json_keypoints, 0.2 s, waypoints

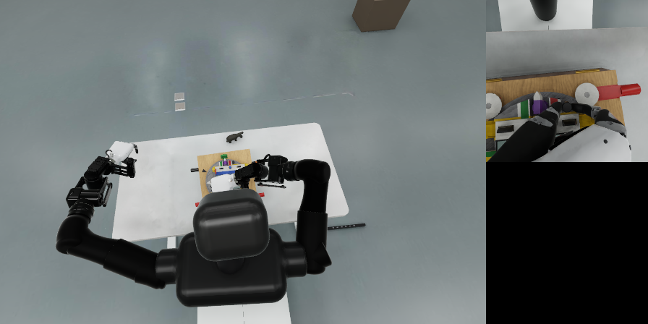R 302 43 102, -13 9 -99, 1 100 9, 11, tips -3 147 195, -4 163 211, -20 118 166, -41 123 160, -62 131 156. L 511 415 175, 27 -24 -93, 92 -20 32, 27, tips 13 119 201, 14 166 216, 27 115 170, 49 119 164, 70 124 158. Camera -108 -35 1151, 49 -3 -87, -8 -100 -1
{"right": {"points": [317.8, 32.4, 220.2, 301.9, 27.4, 100.4, 302.3, 58.7, 103.1], "thumb": [-3.3, 146.9, 194.8], "index": [-3.7, 163.1, 211.0], "middle": [-19.5, 118.0, 166.2], "ring": [-41.2, 123.4, 160.2], "little": [-62.4, 131.0, 156.1]}, "left": {"points": [478.6, 444.0, 286.4, 532.8, 410.5, 182.1, 489.8, 419.9, 167.1], "thumb": [13.4, 118.8, 201.3], "index": [14.3, 165.8, 215.6], "middle": [26.8, 115.4, 169.8], "ring": [48.8, 119.4, 163.8], "little": [70.2, 124.5, 157.8]}}

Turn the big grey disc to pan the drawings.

{"right": {"points": [322.5, 35.5, 222.5, 307.0, 45.1, 103.5, 310.1, 64.6, 106.3], "index": [-3.7, 162.9, 210.9], "middle": [-19.5, 118.0, 166.1]}, "left": {"points": [478.6, 444.2, 286.4, 534.5, 410.2, 182.7, 488.2, 420.4, 166.6], "thumb": [13.4, 119.2, 201.2], "index": [14.4, 164.8, 215.5], "ring": [48.7, 119.4, 163.7]}}
